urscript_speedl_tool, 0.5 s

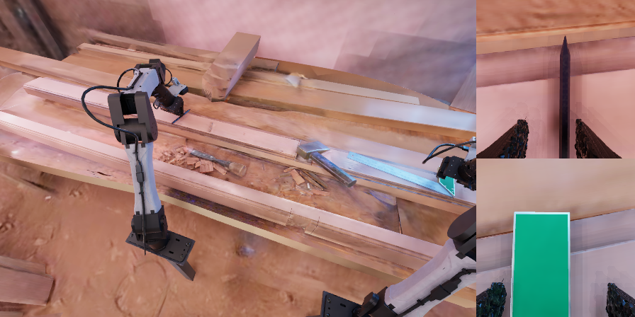R 689 597 375, 31 90 31, 82 -10 -56, 71. L -253 643 735, 23 93 28, 87 -7 -48, 34. Camera 742, 1 80 60, 100 -1 0

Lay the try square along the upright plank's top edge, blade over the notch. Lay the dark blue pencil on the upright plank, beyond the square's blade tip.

speedl(in_tool([-0.001, 0.000, 0.001, 0.01, 0.00, 0.00]), a=5) # right
rq_move(64) # right
speedl(in_tool([0.000, 0.000, 0.001, 0.00, -0.01, 0.00]), a=5) # left
rq_move(163) # left
